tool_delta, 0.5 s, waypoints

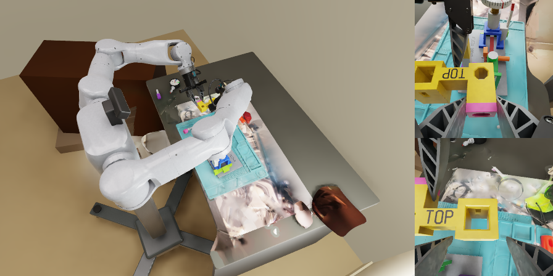R 41 941 850, -31 83 46, 84 2 54, 57. L -42 930 861, 35 75 -56, -84 -2 -55, 28. Camera 1118, 0 82 57, 100 0 0

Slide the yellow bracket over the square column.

R500500511500500500499 L500500500500500500484
